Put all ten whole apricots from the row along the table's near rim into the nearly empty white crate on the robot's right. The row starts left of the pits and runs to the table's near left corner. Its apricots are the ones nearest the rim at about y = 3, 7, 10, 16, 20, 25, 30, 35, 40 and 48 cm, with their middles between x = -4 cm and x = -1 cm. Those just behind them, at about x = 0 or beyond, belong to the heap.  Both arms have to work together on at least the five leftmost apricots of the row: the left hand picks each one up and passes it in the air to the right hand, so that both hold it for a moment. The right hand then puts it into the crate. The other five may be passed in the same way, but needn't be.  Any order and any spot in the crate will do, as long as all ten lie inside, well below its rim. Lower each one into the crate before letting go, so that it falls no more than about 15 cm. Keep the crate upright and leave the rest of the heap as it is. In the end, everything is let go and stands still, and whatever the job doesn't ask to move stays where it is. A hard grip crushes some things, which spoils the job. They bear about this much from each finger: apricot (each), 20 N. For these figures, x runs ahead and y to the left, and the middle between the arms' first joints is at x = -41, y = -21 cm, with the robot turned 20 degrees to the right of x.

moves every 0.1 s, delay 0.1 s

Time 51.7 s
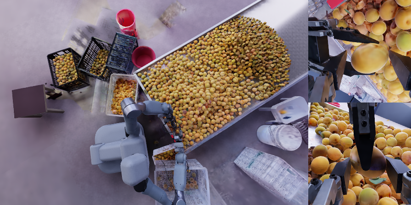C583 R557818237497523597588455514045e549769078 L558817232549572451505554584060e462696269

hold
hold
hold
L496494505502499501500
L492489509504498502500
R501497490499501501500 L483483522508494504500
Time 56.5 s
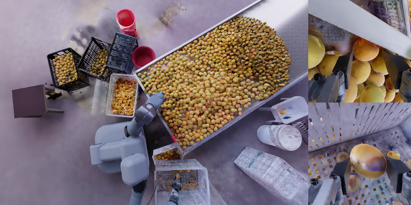C583 R563843105536582545592476470045e454775037 L494845312474594523417466544042e484696259

R498530502496499503500 L499509500
R499530500496500503500 L498509500e498504511
R498531500496500503500 L499509500e497504511
R499528500496500503500 L499507499
R499525500496500503500 L498506498
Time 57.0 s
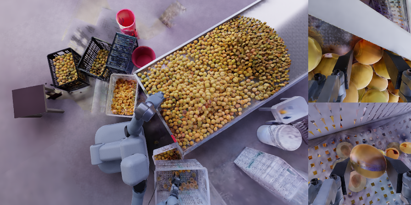C583 R562858105531586539594479472045e461772035 L494849313475594524417467544042e484698263

R500517499497500502500 L497505498
R499511500 L497504498
R501506499500500500521 L497503497499500500495
R500502500500500500521 L497503497499500500495
R501500500500501500515 L497502497500499500492
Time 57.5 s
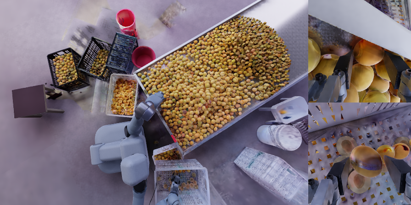C583 R562864105529588537594481473056e465771035 L494850313476594524417467544040e484698264

R500500500 L497502497500499501492
L498501497499500501492
L498501497499500501506
L498501497
L498501497
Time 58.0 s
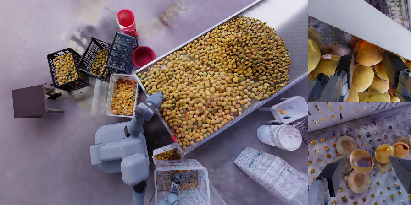C583 R562864105529588537594481472065e465772035 L494850313475594524416467544038e484698264

L498501498
L498501498
L498501498
L498501498
L498501498
L498501498
L498501498
L498501498
L498501498
L498501498
L498501498
L498501498
R500489501501498499495 L498497498
R500478501503497499495 L498493498
R502455500506495497492 L498484498
R502439500508493496493 L498476499
R505430498509493496495 L500466499500503498500
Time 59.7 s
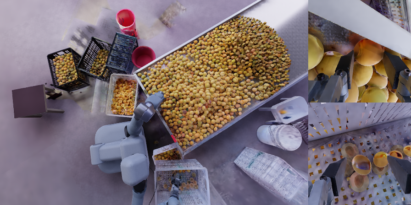C583 R561851106528585544595481478058e461773035 L494846313476594523416468544038e480696261

R505429498509493496500 L503459499499505494500e447480485
R506429500509494495500 L515458487498508489500e431482485
R504430504510493495500 L530461477498511485500
R502438521511492495500 L538473465498512485500
R502446536511491495500 L540484460499511485500e455500494
